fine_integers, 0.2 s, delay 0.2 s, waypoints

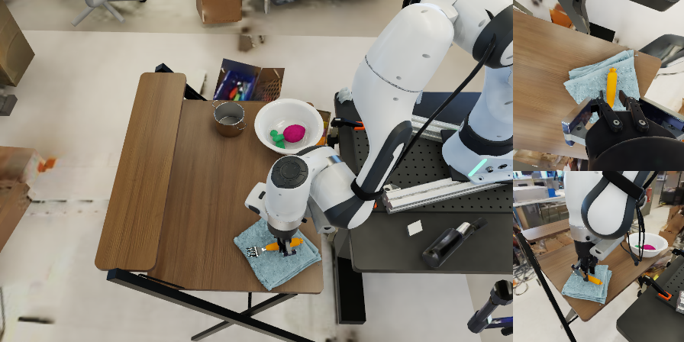R 507 272 48, 0 0 -100, -29 96 0, 42. Camera 546 689 1057, 3 -53 -85, -100 -6 0
50746,27230,4771,4644,-31052,51,4238

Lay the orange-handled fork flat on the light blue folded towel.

50673,27160,6019,4672,-31010,-9,4199
